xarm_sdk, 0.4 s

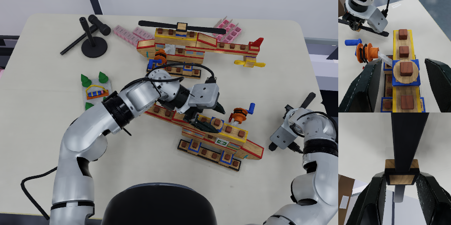R 343 -384 41, 35 -35 -87, 67 74 -3, 31. L 277 -119 188, -29 -82 -49, -94 35 -3, 49. Camera 63 -5 700, 42 1 -91, 1 -100 0
right.set_servo_cartesian([343.4, -383.5, 41.5, -178.1, 29.8, 138.8])
right.set_gripper_position(322)
left.set_servo_cartesian([277.1, -118.9, 187.8, -176.6, -60.6, -113.6])
left.set_gripper_position(505)

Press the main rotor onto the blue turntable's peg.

right.set_servo_cartesian([341.1, -363.6, 107.4, -179.2, 29.3, 138.4])
right.set_gripper_position(0)
left.set_servo_cartesian([279.5, -98.3, 207.5, -179.4, -59.7, -110.4])
left.set_gripper_position(510)
